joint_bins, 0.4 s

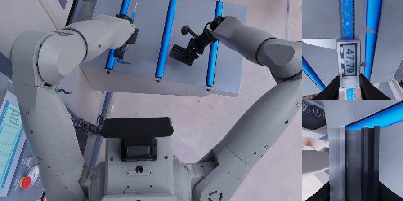R joints 50 -147 -16 91 -101 -19 59, 572 -215 87, -22 59 -77, 79 -35 -49, 52. L joints -35 180 20 -101 -6 -27 14, 626 57 162, 34 1 -94, 28 95 12, 28. Camera 14 -23 1170, 30 -2 -95, -3 -100 1

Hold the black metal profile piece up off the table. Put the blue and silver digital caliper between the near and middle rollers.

137 118 128 115 118 137 162 32 130 130 150 125 124 151 148 0
